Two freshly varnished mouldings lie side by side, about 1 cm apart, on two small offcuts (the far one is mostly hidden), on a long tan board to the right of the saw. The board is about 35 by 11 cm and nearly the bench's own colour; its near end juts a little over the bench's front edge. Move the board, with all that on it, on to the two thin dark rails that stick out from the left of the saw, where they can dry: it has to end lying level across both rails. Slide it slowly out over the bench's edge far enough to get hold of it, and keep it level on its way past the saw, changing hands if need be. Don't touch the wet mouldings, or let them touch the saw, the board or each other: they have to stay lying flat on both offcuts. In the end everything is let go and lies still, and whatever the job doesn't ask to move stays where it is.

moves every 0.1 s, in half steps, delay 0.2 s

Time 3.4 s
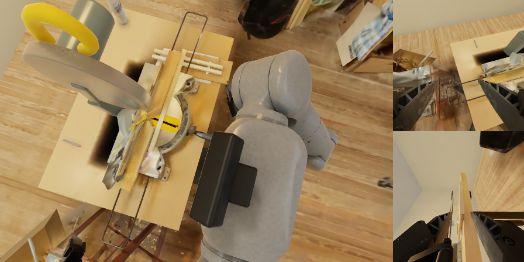C581 R534711344467503594502600498033e583640263 L416638195455585528552500585079e502578125

R495498507500498500476
R498500502500500500477
R500500500500500500489
hold
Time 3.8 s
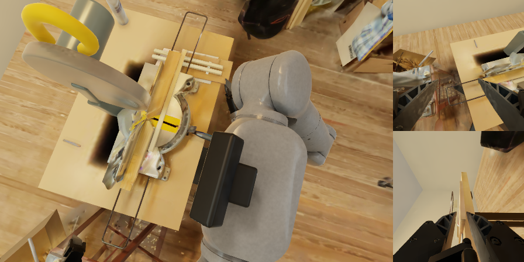C581 R533711345467502594502600498009e584641265 L416638195455585528552500585079e502578125

hold
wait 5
R502498500502500500491
R502498500502500500491
R504498501500500502492
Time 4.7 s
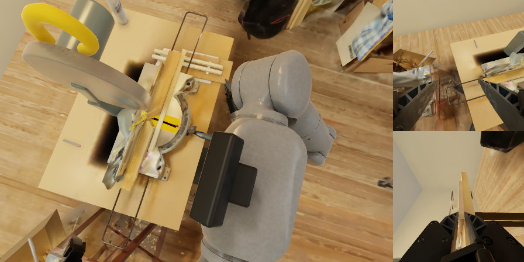C581 R533711345467502594502600499009e584641265 L416638195455585528552500585079e502578125

R507496503
R517492502503500503492 Le501478504
R528492504 Le501472506
R542494507 L501502496
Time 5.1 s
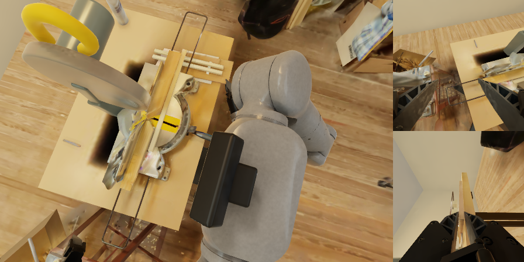C581 R535710345467501594500600499009e584640265 L416638195454584528552500585079e502577125

R551494509502498502492
R559494510
R562496511
R564496511 Le501476506
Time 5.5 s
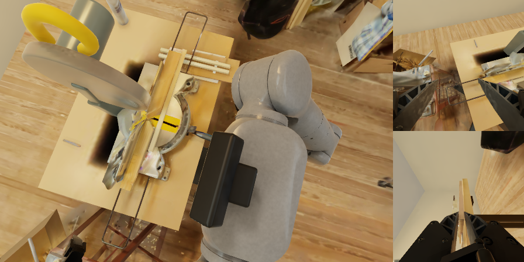C581 R544710346466500594499600500009e587638266 L416639194455585528552500585079e503573126

R564496511 Le502470508
R564496511502498500492 L501502496
R564496511
R566496510
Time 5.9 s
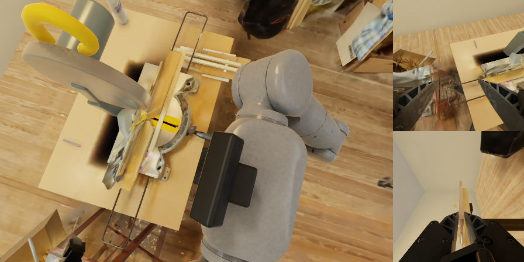C581 R557710348465500594499600500009e589636268 L416638194455585528552500585079e503570126

R564496511e502498502 Le499480506
R564496511502498498492e500500500 Le500474508
R565498508 L502502498
R563498509
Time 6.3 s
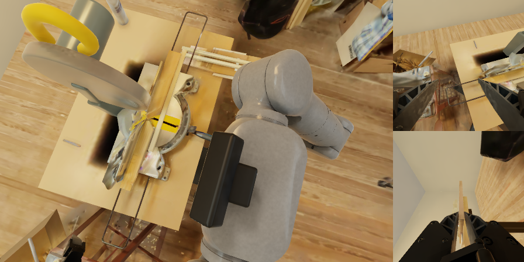C581 R570709349464500593499600500009e591635270 L415638195454584528552500585079e503569127

R560496513
R560496513502498502492
R560498513 Le500476508
R556496514e492514518 Le500472510
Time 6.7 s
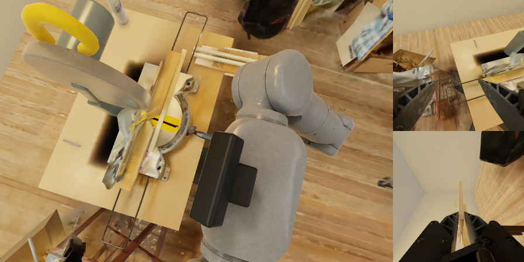C581 R583709350464500593499600500009e591636273 L416638195455585528552500585079e503566128

R552492515500496500492e491514516 L502504498
R543476519502492500492
R530464524502488500492
R511444532502480500492
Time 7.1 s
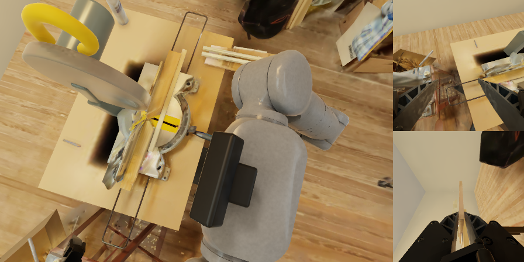C581 R594707353459500591499600499009e592636278 L416638194455585528552500585079e503563129

R499432535502476500492 Le500482508
R483424534502472500492 L504500499502500500500e505476511
R472424533500468500492 L507500496503498497500
R450430525500464500492e526452507 L516498497511496495500
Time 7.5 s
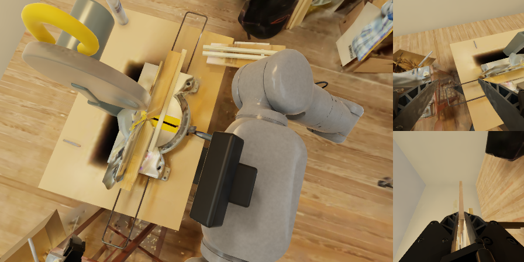C581 R593696359446500584499600500009e597630281 L416638195454584529552499585079e504562130

R433436521502464500492e521460504 L522496497517496494500
R420442509504466501492 L534494495525494491500
R405452498502460500492 L542492495532490489500
R397460486500458502492 L545490490536488488493
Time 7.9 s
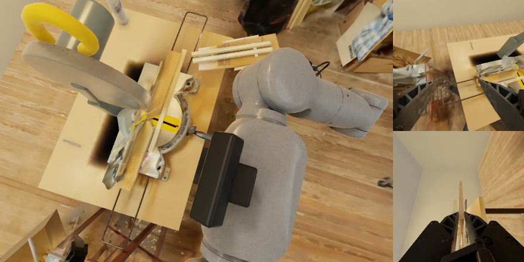C581 R579684362426500567500600499009e602620284 L421637196458582539550485585079e510559131

R392468475500458502492 L549490491538488486493
R392474464500458500492e506482511 L549490491538488486493
R395474460500458500492e505486511 L549490491540488487500
R397470461501460504492 L549490491540488487495
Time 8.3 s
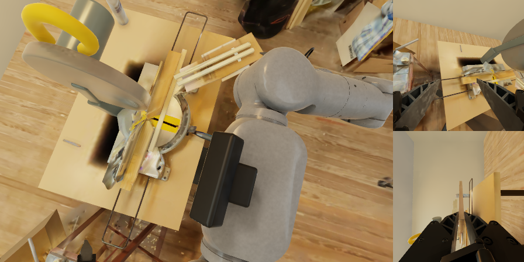C581 R557679356409501541501600499009e605614289 L431634195462572558541457580071e522557134

R396474455500458502492 L551490491540488485500
R399476449500460502492 L549492491540488485495
R404476443500462502492 L549494491540488485500
R416476432498468502492 L552500493538490486495
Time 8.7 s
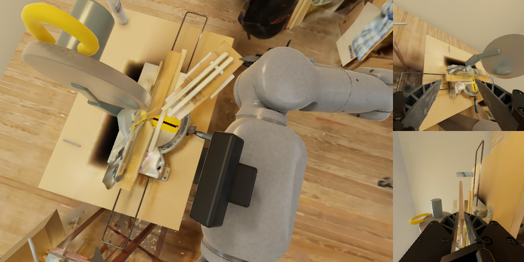C581 R536674347401500514500600500009e606611293 L442632195464555575530430565065e530557136

R424474423498472502492 L554506492535492484500
R435474410500476502492 L560520495533496484495
R440472403500478502492 L565532496532500485500
R446474401498480500492 L569542497531502483495
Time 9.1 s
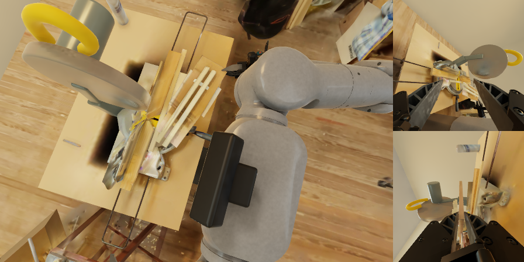C581 R520670331400500492500600500009e606608295 L453632195465537586520413545059e532558136

R446474401498480502492 L573550498529504483500
R446474401498480502492 L574554500527506484494
R443472400498480502492 L574554500529508483500
R446472403498480502492 L571552499527506484495
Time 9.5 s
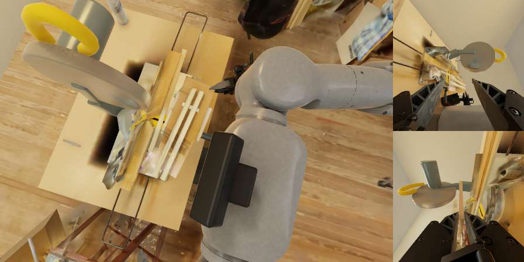C581 R507666308403501475501600500009e607605292 L470642194473518595511403521052e526565131

R446472405498482502492 L567550500525506484500e457558473
R456476422498484502492 L555540500519506486500
R462476437499488504492 L541532501516506490500
R475484458499492504492 L527520502511504494500
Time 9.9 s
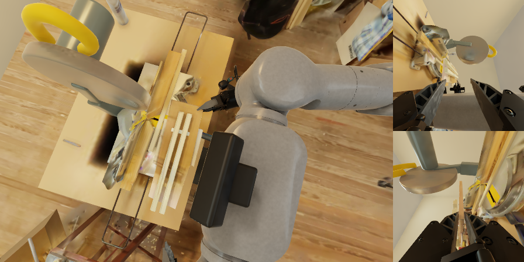C581 R499662292407501464501600499009e607605291 L481650194477505597503400506048e519573126

R485486477498496502492 L517514502505502495500
R492494492 L508506500
R495494497 L504502499
R498496498
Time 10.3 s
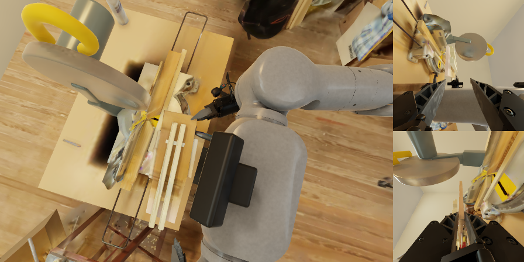C581 R495661286408501461501600500009e607607291 L485653194479501598500400501048e515577125

R498494498
R498494498
R500496500
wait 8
L499506504
L499512506
L500522516
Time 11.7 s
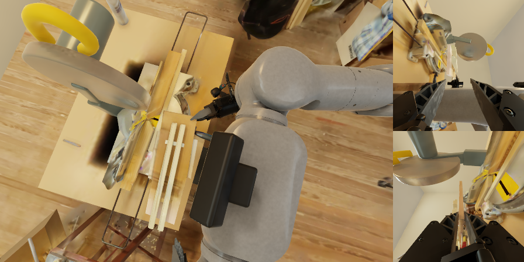C581 R495660286408500461500600499009e607607291 L485653195479501598500400501048e513578124

L500532527500502498500
L497526533502502498492
L494518538502502498492
L494508540500502498491
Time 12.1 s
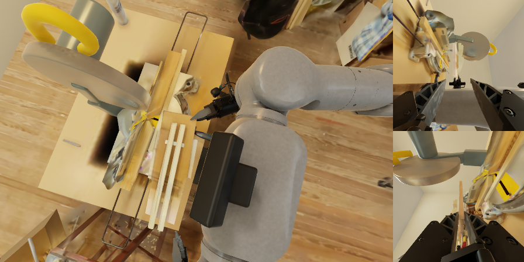C581 R495660286408500461500600499009e607607291 L485659199479501598499400501045e510582124

L493502541500500500495e496512499
L492500537502498500493
L491500535502500500495
L495500526
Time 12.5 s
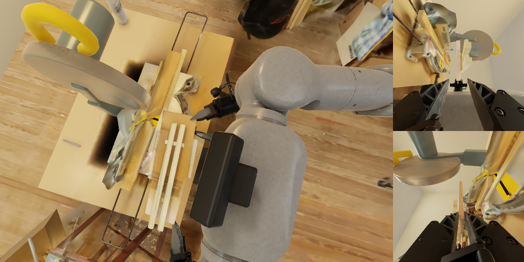C581 R495660286408500461500600499009e607607291 L484660207479501598498400501034e506585123

L497500515
L499500506500500500468
L499500504500500500468
L498500502500500500483
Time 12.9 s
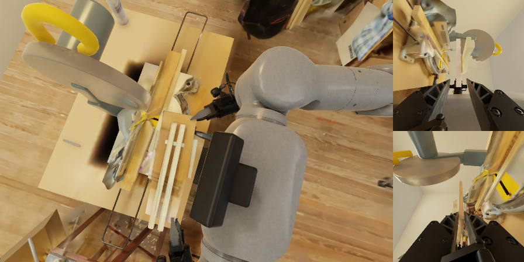C581 R495660286408500461500600499009e607607291 L483660210480501598499400500017e505587123

L500500500500500500492
L500500500500500500492
L500500500500500500492
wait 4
R500500498500500500537
R500500498500500500537
R500504500500500500527
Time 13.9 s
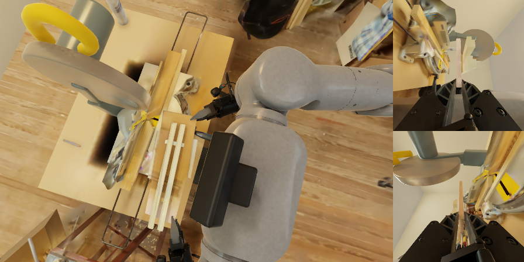C581 R495660286408499461500600499018e607607291 L483660210480501598499400501009e504587123

R500504502502500500508
R500506502
R500506502
R500504502
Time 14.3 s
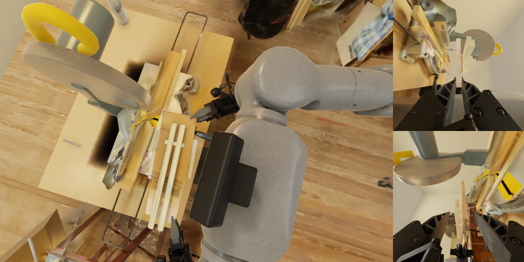C581 R495659285408499461499600499045e607606291 L483660210480501598499400501009e504587123

R509504504
R516506509
R541510520 L501498496500498500492
R563508527 L502498489500496500492
R572512529 L506492472500490500492
R572512529 L509490457498484500492
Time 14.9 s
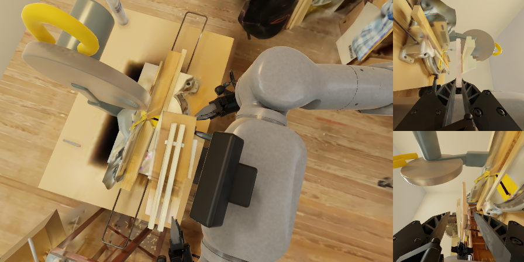C581 R502659289408497461498600498045e608603292 L483660210479501598499400500009e506586123

R552512521 L509488447496476501492
R532512514 L506484445498472500492
R516508507 L501480459498466500492
R507508503 L497480470498462498492
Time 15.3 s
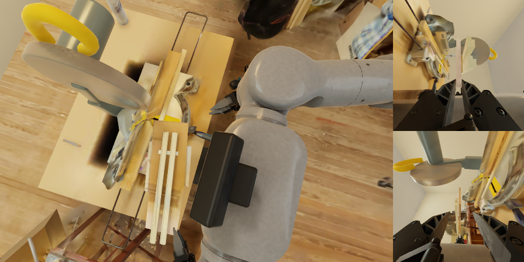C581 R512659293408498461499600498045e608597293 L485656200464501593500400500009e514581124

R502506502 L494476483500460498492e569476518
R502506502 L491476488500460500492e575480523
R502506500 L487476488500460500492
R502506500 L490478490500460500492
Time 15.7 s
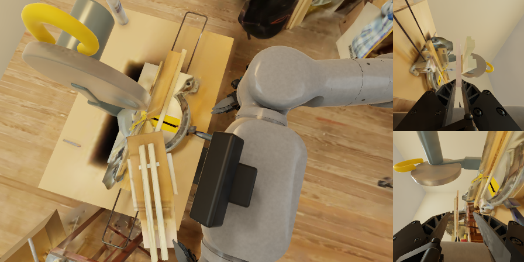C581 R513659293408499461499600499045e608596293 L483652196440502580499400501009e526576127

R502506502 L492482492500460500492
R502506502 L492486493502458500492e573498533
R502506500 L493496495502458500492e580508538
R502506500 L493502495500458500492
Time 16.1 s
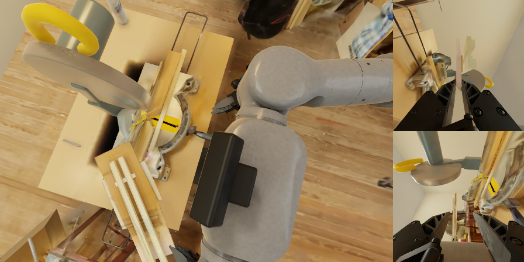C581 R513659293408499461499600499045e608596293 L482648194420502559498400501009e538574132

R502506502 L493506497500460500492
R502506502 L493508497502460502492
R502506500 L496510499502458502492
R502506500 L496510499502458500492e574534566
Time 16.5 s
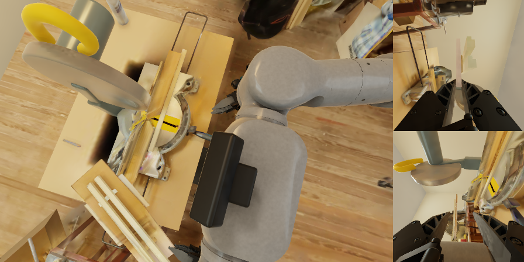C581 R513660293408499461499600499045e608596293 L480650193405502530499400501009e555579142

R502506500 L496510499502460500492e569536571
R502504502 L493512497500460502492
R502504502 L492526502500466502492
R500504500 L490538502502472500492
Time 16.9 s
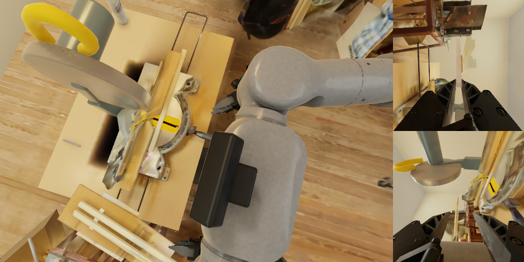C581 R513660293408499461499600499045e608596293 L479653193400502502498400501009e566588154

R500504500 L487554505502482500492
Re498498511 L483568506500490502492
Re499498513 L479580507
R502504500 L477584507500496500492
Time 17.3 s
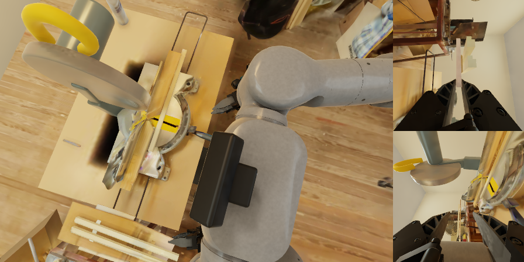C581 R513660294408499461499600499045e608596294 L477663194400502491498400500009e571600162

R502504500 L477584507e494580538
L477582507e490576539
L480570504
L482558504
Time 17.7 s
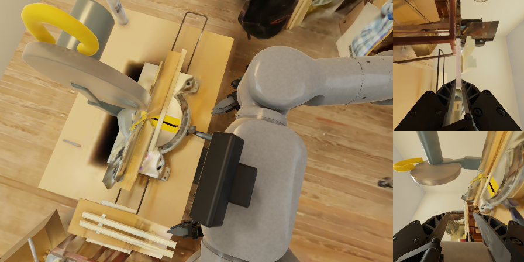C581 R513660293408499461499600499045e608596295 L473680195401502489498400500009e570615168

L488536503
L492520502
L498508500
hold
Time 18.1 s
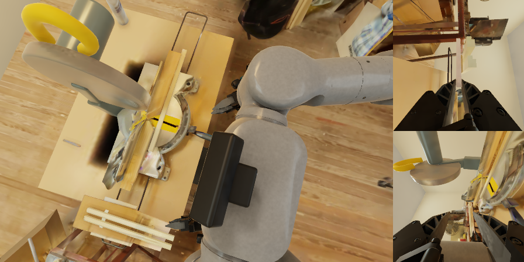C581 R513660293408499461500600499045e608596295 L471688196401502489498400500009e568623171

hold
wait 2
L498504498
L498506500
L496516501500498502492
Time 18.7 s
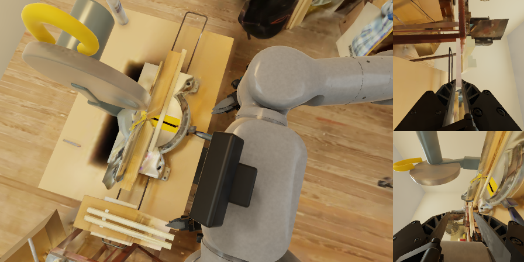C581 R513660293408500461500600499045e608596295 L471689196401502489498400500009e567625172

L495526503
L493528504
L495524503
L496516501
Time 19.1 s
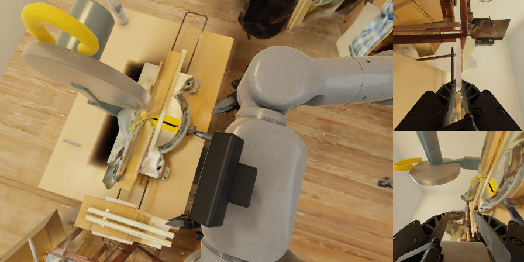C581 R513660293408500461500600499045e608596295 L470693196401501488499400500009e566628173

L498512500
L500508500
L500504500
hold
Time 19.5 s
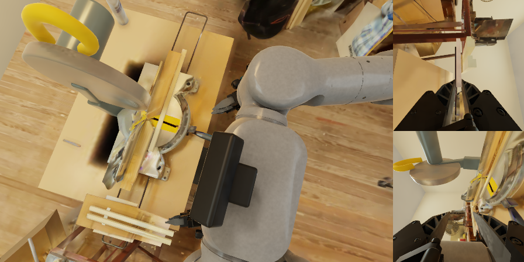C581 R513660293408500461500600499045e608596295 L470696197401501488499400500009e565630174

hold
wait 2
L500502500500498500522
L500502500500498500522
L500502500500500500516
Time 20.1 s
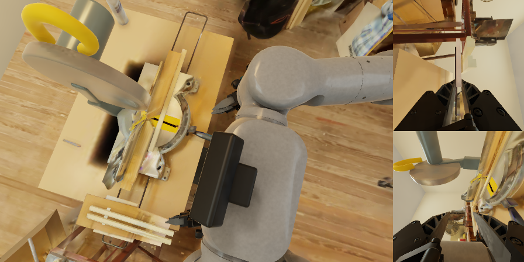C581 R513660293408500461500600499045e608596295 L470696197401501488500400500014e564631175

hold
hold
hold
hold
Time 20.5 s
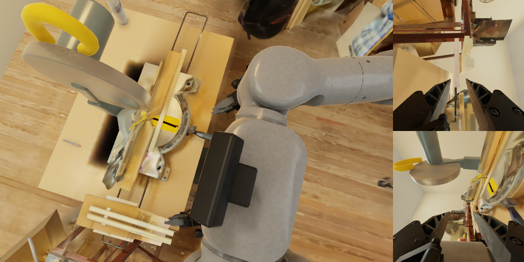C581 R513660293408500461500600499045e608596295 L470696197401500488500400500030e565631175

L508502498
L514502499
L534502499
L551502499
L567506498
L575504498
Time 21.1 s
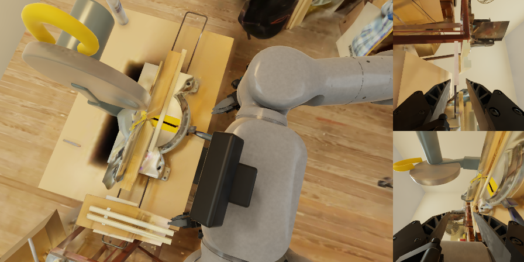C581 R513660293408500461500600499045e608596295 L475696196401499488501400500030e566629176

L571504499
L564504500e521478530
L541504501e517484531
L526504496
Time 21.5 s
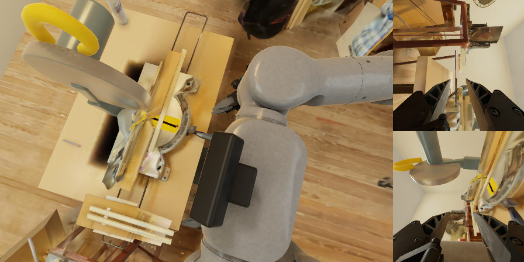C581 R513660293408500461500600499045e608596295 L490696196401500489500400499030e569625178

L510500498
L504502501
hold
hold
